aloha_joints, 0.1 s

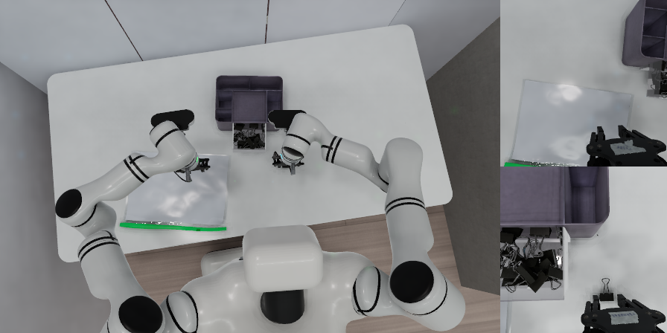R joints 59 105 -139 -67 60 75 66, 315 -106 30, 0 0 -100, -12 -99 0, 35. L joints -55 -90 -55 -88 -65 91 121, 318 155 124, 0 0 -100, 1 -100 0, 30. Camera 119 28 1183, 17 -2 -98, -13 -99 0
[-0.960, -1.570, -0.963, -1.531, -1.129, 1.595, 2.107, 0.49, 1.030, 1.829, -2.421, -1.167, 1.051, 1.303, 1.148, 0.56]

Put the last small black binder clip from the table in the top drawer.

[-0.960, -1.570, -0.963, -1.531, -1.129, 1.595, 2.107, 0.48, 1.020, 1.861, -2.437, -1.110, 1.036, 1.265, 1.128, 0.57]
